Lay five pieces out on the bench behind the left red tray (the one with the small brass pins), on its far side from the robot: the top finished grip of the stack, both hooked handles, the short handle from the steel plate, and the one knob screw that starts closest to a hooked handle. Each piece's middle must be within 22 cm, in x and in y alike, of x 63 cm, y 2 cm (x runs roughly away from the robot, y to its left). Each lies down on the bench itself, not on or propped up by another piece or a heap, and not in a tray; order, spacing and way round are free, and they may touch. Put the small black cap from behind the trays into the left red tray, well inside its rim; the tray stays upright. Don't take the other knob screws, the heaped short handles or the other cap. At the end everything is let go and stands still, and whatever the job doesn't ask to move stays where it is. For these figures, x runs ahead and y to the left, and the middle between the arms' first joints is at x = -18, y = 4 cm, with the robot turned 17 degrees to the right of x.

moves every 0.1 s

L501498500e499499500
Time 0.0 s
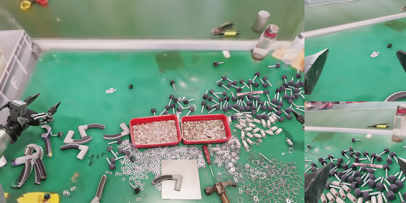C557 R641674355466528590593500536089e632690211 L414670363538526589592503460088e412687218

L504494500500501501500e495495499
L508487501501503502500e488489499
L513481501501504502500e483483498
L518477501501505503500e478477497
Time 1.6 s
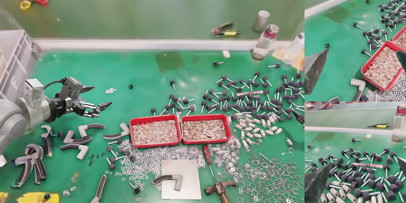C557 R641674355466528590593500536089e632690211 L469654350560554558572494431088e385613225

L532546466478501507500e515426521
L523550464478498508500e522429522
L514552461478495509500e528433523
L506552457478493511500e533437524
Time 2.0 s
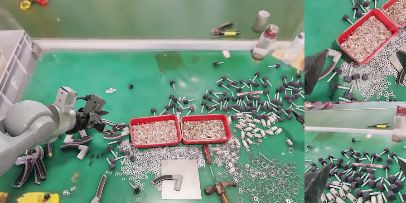C557 R641674355466528590593500536089e632690211 L477670339553573543575483436088e392587233

L497551455478492512500e538443524
L490548454479491512500e541448525
L483544455480490513500e544454524
L478539455482489514500e545461523
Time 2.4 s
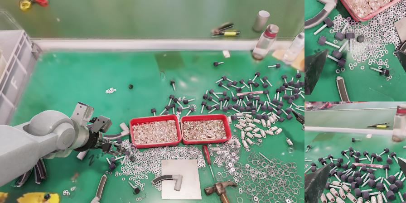C557 R641674355466528590593500536089e632690211 L473690319532592523588480456088e411564243

L475533456484489514500e544467521
L473527458486489514500e543472518
L473521462488490513500e540478517
L475516466489491512500e536483515
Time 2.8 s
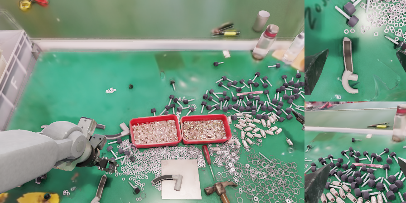C557 R641674355466528590593500536089e632690211 L463699304512599509596491473088e427553250

L477512470491492511500e531487513
L481509476493494509500e525490510
L486506482495496506500e518494507
L491503489497497503500e511497504
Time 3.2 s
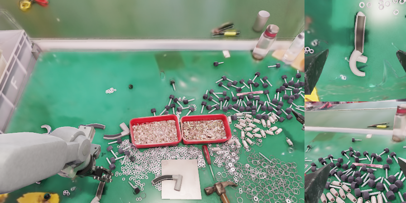C557 R641674355466528590593500536089e632690211 L456702296501600501598499481088e436549254

L496502495e504499501
L498501498
hold
hold
hold
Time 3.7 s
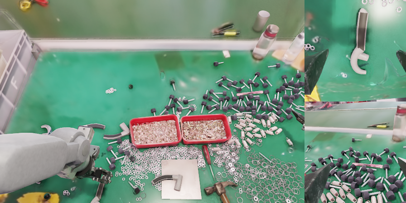C557 R641674355466528590593500536089e632690211 L456703295501600500598499482088e437549255

L500511495500500500472
L500522490500501500472
L500539485499502500460
L500549486499502500474e494530546
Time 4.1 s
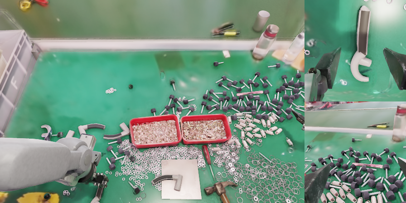C557 R641674355466528590593500536089e632690211 L455713293500600502598500480052e435554262

L501546489498502500484
L501537493498501500495
L500523499
L500515499
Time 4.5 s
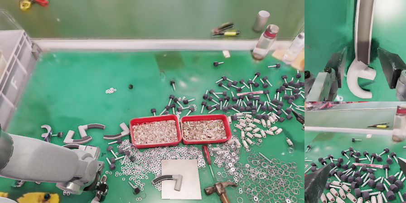C557 R641674355466528590593500536089e632690211 L456725290500600500598500479042e434563275

L500507501500500500460
L500503501500500500460e494504501
L500500502500500500468e494502498
L500500501500500500479
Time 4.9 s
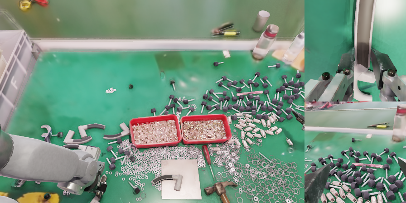C557 R641674355466528590593500536089e632690211 L456727290500600500598500479021e432565276

L500500501501501500479
L500500501501500500479
hold
hold
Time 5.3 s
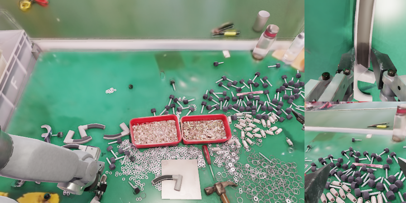C557 R641674355466528590593500536089e632690211 L456727291500600500598500479021e432565276

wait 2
L501489500
L501478500
L500463511500504500490
L498454521500508500490
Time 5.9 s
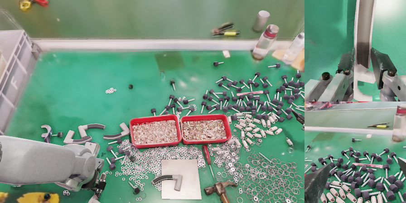C557 R641674355466528590593500536089e632690211 L456717291501600498597499476021e433559269

L496461548502513501490
L496473566502516501490
L496487577502518500490
L496495577502520500490e528511535
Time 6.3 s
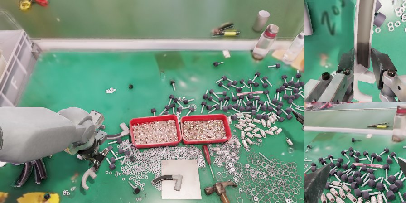C557 R641674355466528590593500536089e632690211 L455708315501600499588499452021e437558269

L496499576501522500490e537514540
L493499576501524502490
L493500577501523501490
L497500577501523500490
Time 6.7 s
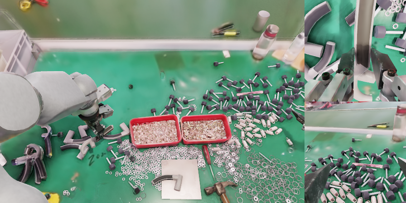C557 R641674355466528590593500536089e632690211 L454708343500600498566498425021e447566284

L497499578502523500490e520534536
L496499578502522500490e518540535
L495504577502520501490
L495510577502518500490
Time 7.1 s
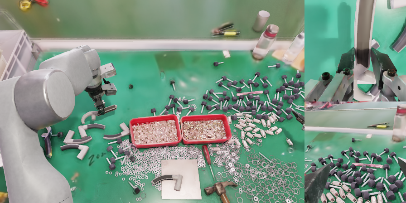C557 R641674355466528590593500536089e632690211 L453709371501600498540498408021e453583298

L497525562502515500490
L496537549502512501490
L498538525501507501490
L500532512e496535507
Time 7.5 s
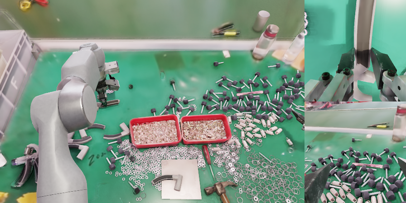C557 R641674355466528590593500536089e632690211 L452723386500600499526499403021e457605307

L500518504e492519502
L503512502
L502506501
L501501502
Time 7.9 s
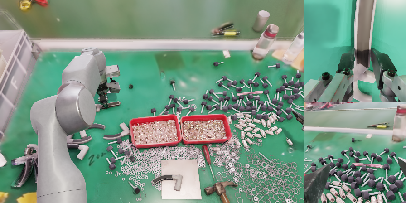C557 R641674355466528590593500536089e632690211 L452727387500600500526500403021e455609307

hold
hold
hold
hold
L500500500500500500516
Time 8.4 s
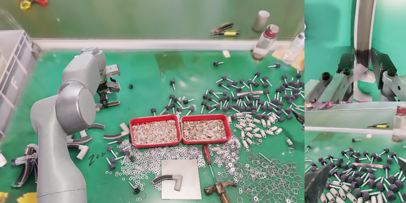C557 R641674355466528590593500536089e632690211 L452727387500600500526500403022e455609307

L500500500500500500516
L500500500500500500514
L500500500500500500506
hold
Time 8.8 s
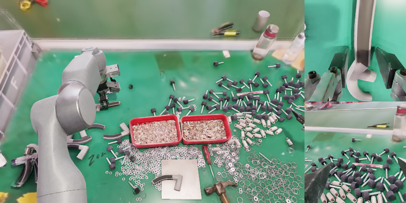C557 R641674355466528590593500536089e632690211 L452727387500600500526500403036e455609307

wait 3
L500490500
L500479500
L504461505502493495500
L508451509503486490500
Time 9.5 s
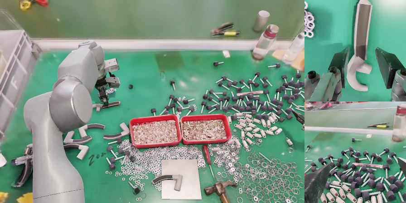C557 R641674355466528590593500536089e632690211 L454717388504600501532500405036e453603306

L515458516506480486508
L523470522509477484508
L528485522509476484508e473490489
L530493522510476485500
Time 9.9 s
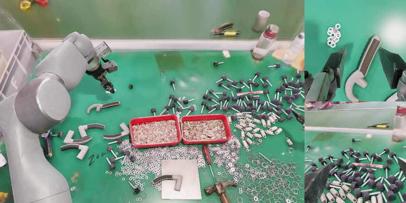C557 R641674355466528590593500536089e632690211 L461706398522596519562501422045e444597301

L535497524511478485500
L537500523511479487500
L530501518508485491500
L525502511505491494500e507498502
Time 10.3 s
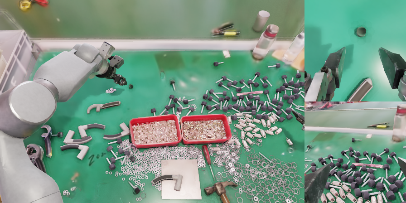C557 R641674355466528590593500536089e632690211 L474705407529587539581500441046e438597299

L512502506502496498500e509497503
L501502500
L498499501
L499499501
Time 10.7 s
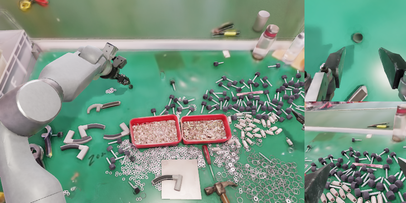C557 R641674355466528590593500536089e632690211 L476706408529587540582500443046e441597300

hold
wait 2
L504506508
L509513516
L512531519
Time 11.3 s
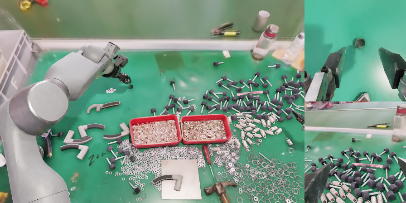C557 R641674355466528590593500536089e632690211 L478709412528587541582500443046e444601302

L510544517
L504543510
L500535504
L500521502
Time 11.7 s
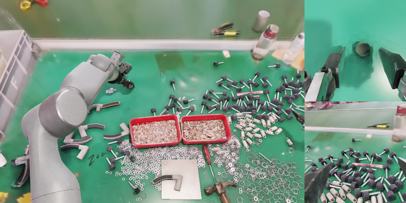C557 R641674355466528590593500536089e632690211 L479724415528587540582500443046e449614307

L501514501
L502506501501500499460
L501502501501500499460
L501500500500500499464
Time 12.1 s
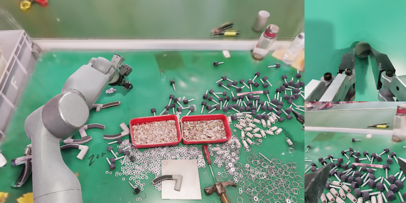C557 R641674355466528590593500536089e632690211 L480727416529587541582500443019e449616307

L501500500500500500481
L501500500500500500481
L501501500500500500481
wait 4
L500489500
L500478500
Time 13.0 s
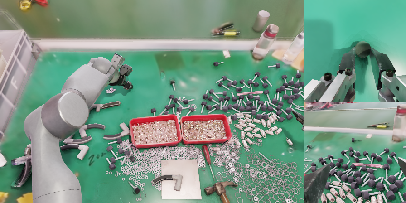C557 R641674355466528590593500536089e632690211 L480726415529587541582500443019e449616307

L502457497500502500490
L502444493501504500490
L510443478501508500490
L517450462500510500490
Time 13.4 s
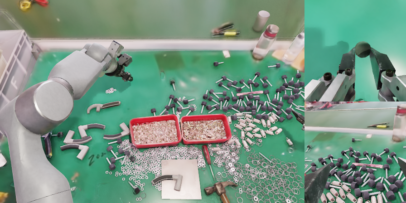C557 R641674355466528590593500536089e632690211 L482705410532586539578500437019e444598302

L526470444499512500490
L529485437499513500490
L531498430498514500490e490463477
L531501430499515500490e494468479
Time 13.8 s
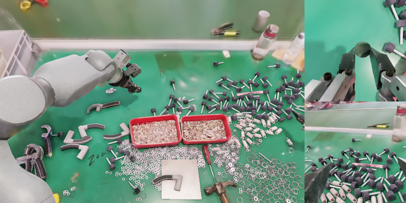C557 R641674355466528590593500536089e632690211 L492698390538586534567500426019e438584293

L529501431499514500490
L528502431499514500490
L528507433499513500490
L529512434499512500490
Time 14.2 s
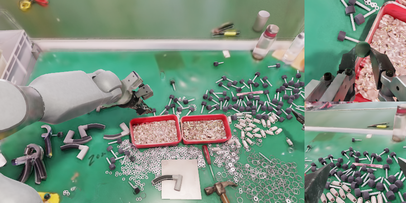C557 R641674355466528590593500536089e632690211 L504699365543586526551500414019e436575286

L522526447499509500490
L516537461499507500490
L507538479499504501490
L502533489e509514514
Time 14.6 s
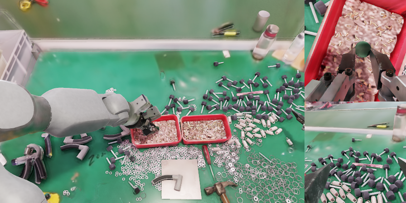C557 R641674355466528590593500536089e632690211 L511712349546586521542500409019e437578289

L499521498
L498514500
L499506502
L499502501
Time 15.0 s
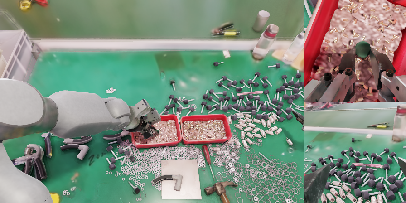C557 R641674355466528590593500536089e632690211 L511717348546587521542499409019e439580292

hold
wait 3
L499500501500500500516
L499500501500500500516
L499500501500500500514
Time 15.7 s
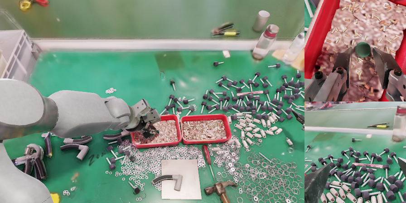C557 R641674355466528590593500536089e632690211 L511717349545587521542500409031e439580292

L500500500500500500506
hold
hold
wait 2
L500490500
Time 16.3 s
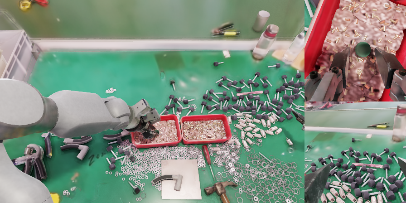C557 R641674355466528590593500536089e632690211 L511717349545587521542500409034e439580292

L500480500
L501471489500502500500
L503468477500505501500
L506476455499511503500
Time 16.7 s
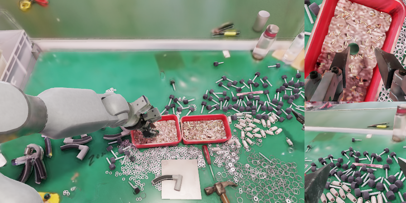C557 R641674355466528590593500536089e632690211 L511706343545587519537501407034e437572285

L508486441498515505500
L508496431497518506500
L508499431498519507500
L507500438498516506500
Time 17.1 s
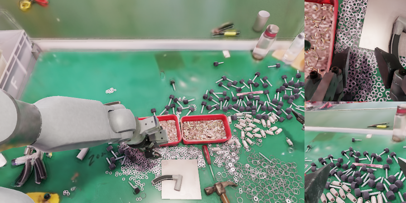C557 R641674355466528590593500536089e632690211 L514704318541591506514500401034e440564279

L506500445499513504500
L504500461499508503500
L504500471499505502500
L502500486
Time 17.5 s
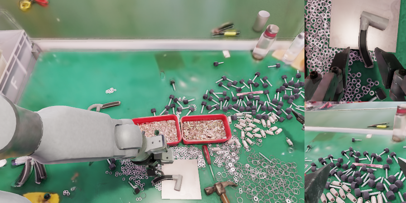C557 R641674355466528590593500536089e632690211 L516704304538593501504500400034e442561276

L500500494
hold
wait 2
L508507500
L516515500500502500500
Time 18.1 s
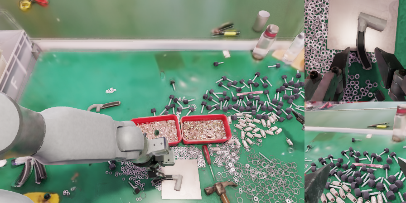C557 R641674355466528590593500536089e632690211 L518706304538593501503500400034e443562279

L519532499500504500500
L517544501500504500500e512538539
L510542498499503500500e502540534
L505533498
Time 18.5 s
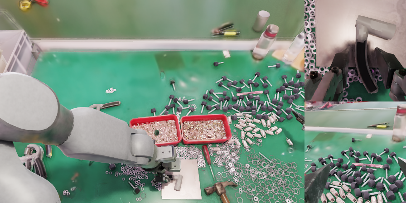C557 R641674355466528590593500536089e632690211 L523719304537593500498500400034e448573290

L501521500
L500514499
L500507500500500500465e492512505
L500503500500500500465e491509503
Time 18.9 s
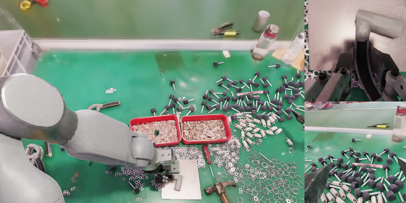C557 R641674355466528590593500536089e632690211 L523725304537593499498500400022e447578294

L501501500500500500475
L501500500500500500483
L501500500500500500482
L501500501500500500482
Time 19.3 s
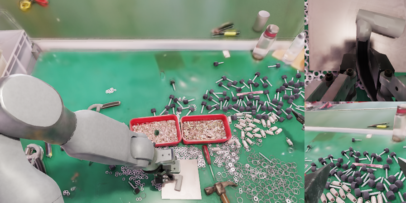C557 R641674355466528590593500536089e632690211 L523725304537593500498500400018e446579294

L500500500
hold
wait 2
L500490500
L500479500
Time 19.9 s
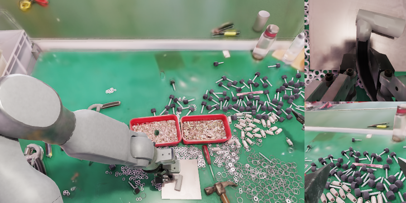C557 R641674355466528590593500536089e632690211 L523723304537593499498500400018e445577292

L500460507500498499490
L498449513500497499490e480471469
L493451535501495500490
L490460551502493500490
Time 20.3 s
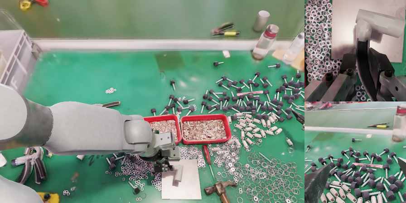C557 R641674355466528590593500536089e632690211 L521706311537593499503498400018e440569284

L486476568502491500490
L483489572502490500490
L481498574501489500490
L482500571501489500490
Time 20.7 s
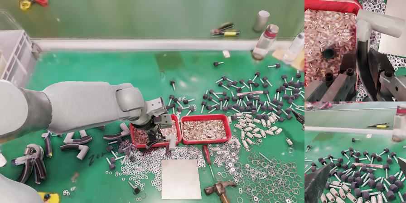C557 R641674355466528590593500536089e632690211 L516701334538593505514499401018e440570284

L482500572501488500490
L482499571501488500490
L481499572501488500490
L481499573501488501490
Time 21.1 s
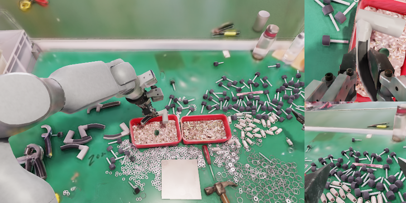C557 R641674355466528590593500536089e632690211 L508701364536593511532499405018e444579293

L481501573501489501490
L482502572501490500490
L482515568501490500490
L483527565501490500490
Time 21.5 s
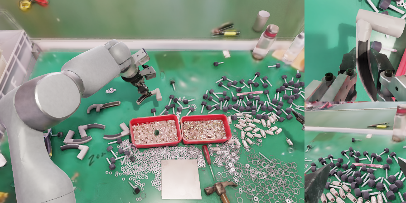C557 R641674355466528590593500536089e632690211 L503703387535593516543499410018e451590301

L487541544501492500490
L490548529501494501490
L496541513
L500531505
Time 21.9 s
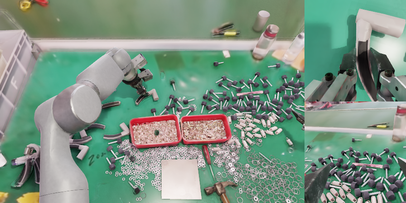C557 R641674355466528590593500536089e632690211 L499722399532593518550499413018e457610308

L500518503
L499511503e495512501
L500505502e495507500
L502500501
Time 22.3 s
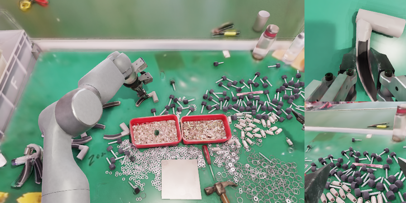C557 R641674355466528590593500536089e632690211 L499727399532593518550500413018e457614308

hold
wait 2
L500499501500500499516
L500499500500500500516
L500499501501500500514
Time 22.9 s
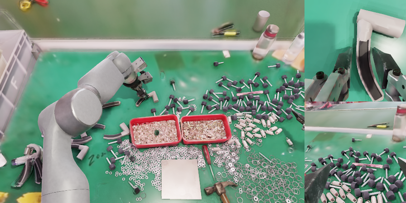C557 R641674355466528590593500536089e632690211 L499726400533593519550500413030e457614308

L500500500500500500505
hold
hold
hold
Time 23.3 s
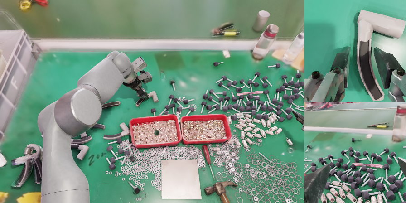C557 R641674355466528590593500536089e632690211 L499726400533593519550500413032e456613308

L500490499
L500479499
L497458499501497500500
L494445498501493500500
